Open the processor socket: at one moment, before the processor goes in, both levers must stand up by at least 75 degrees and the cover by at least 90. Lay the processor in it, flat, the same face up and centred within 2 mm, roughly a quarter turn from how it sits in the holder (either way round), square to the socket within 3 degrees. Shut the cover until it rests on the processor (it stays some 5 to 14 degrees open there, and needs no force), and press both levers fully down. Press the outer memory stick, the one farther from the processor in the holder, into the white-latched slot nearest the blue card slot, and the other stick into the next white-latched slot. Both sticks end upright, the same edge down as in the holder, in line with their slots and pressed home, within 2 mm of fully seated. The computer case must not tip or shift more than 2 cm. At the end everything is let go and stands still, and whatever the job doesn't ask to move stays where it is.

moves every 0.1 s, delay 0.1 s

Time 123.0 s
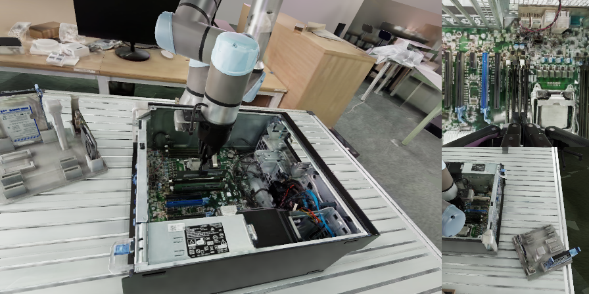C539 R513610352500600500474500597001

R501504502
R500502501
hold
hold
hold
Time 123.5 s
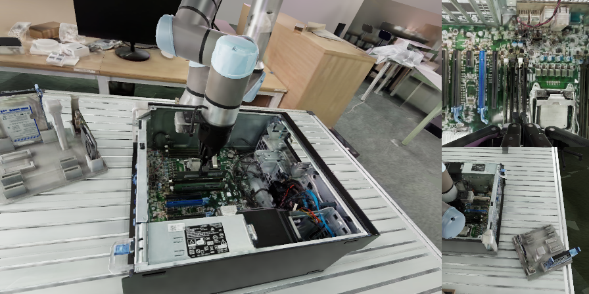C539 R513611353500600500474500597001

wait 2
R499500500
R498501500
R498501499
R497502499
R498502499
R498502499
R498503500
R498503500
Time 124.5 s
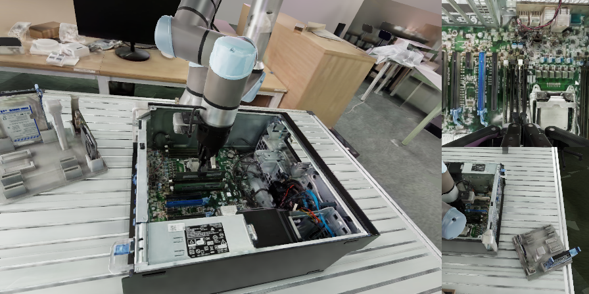C539 R513612352500600500474500597001

R498503500
R498504500
R499503500
R499503500
R500503500
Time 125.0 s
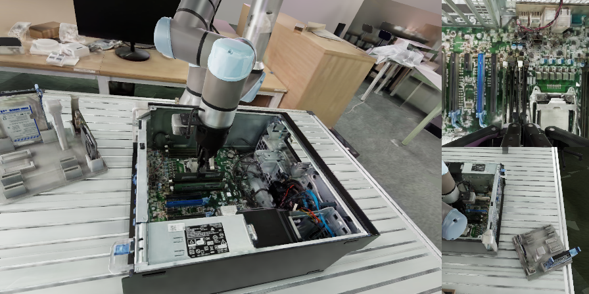C539 R512613352500600500474500597001

R500503500
R500503500
R500502500
hold
hold
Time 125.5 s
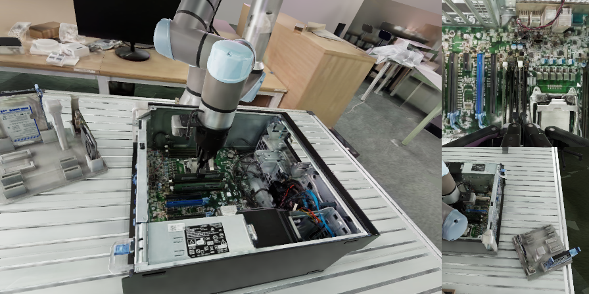C539 R512613352500600500474500597001

hold
hold
R500501500
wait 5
R500501499
hold
R500502499
R500502499
R500503500
R500503500
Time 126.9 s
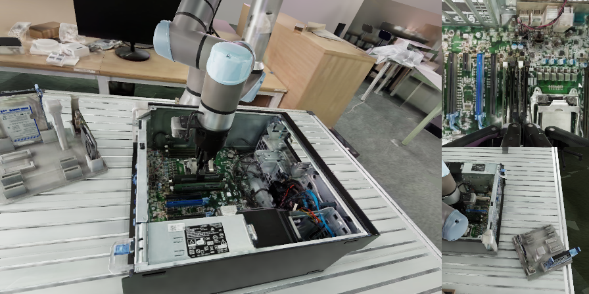C539 R512614352500600500474500597001

R500503500
R500503500
R500503500
R500503500
R500503500
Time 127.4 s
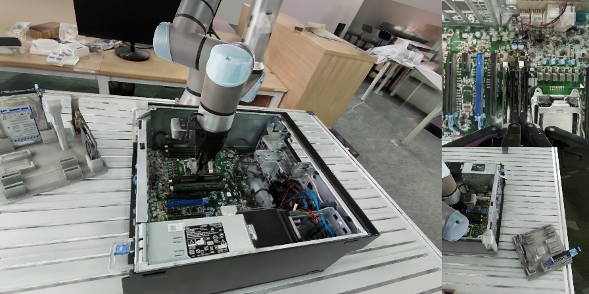C539 R512615352500600500474500597001

R500503500
R500502501
R500502501
R500502501
R501503501
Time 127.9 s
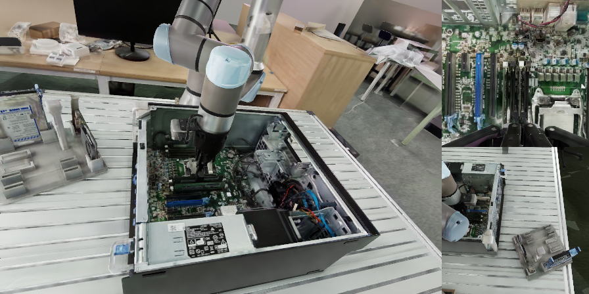C539 R512616352500600500474500597001

R501502500
hold
hold
hold
hold
R500500500
R500501500
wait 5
R500501500
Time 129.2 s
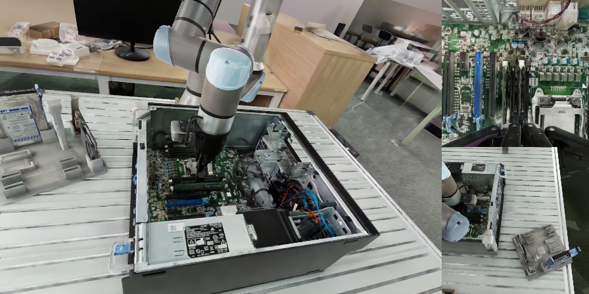C539 R512617352500600500474500597001

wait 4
R500501501501500499514
R500501501501500499508
R500501501501500499508
R500500501501500500508
R499493500
